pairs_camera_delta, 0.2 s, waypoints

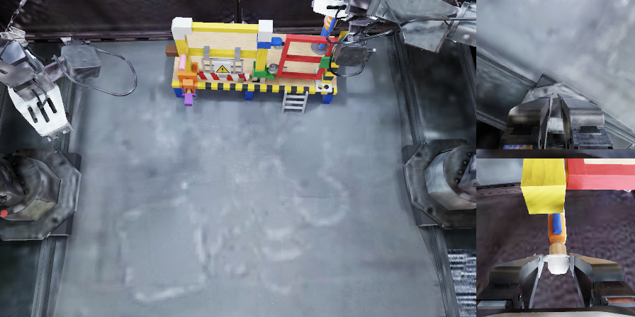R 207 -326 687, -1 -46 89, -100 -5 -3, 29. L -318 -63 623, 0 32 95, 54 79 -27, 4. Camera 787, 0 -31 -95

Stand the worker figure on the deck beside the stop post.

R: position x=+0 y=-1 z=+1 rotation rx=-0.2 ry=-0.3 rz=+0.6 grip=+23 | L: position x=+0 y=+0 z=+0 rotation rx=+0.0 ry=+0.0 rz=-0.1 grip=-1
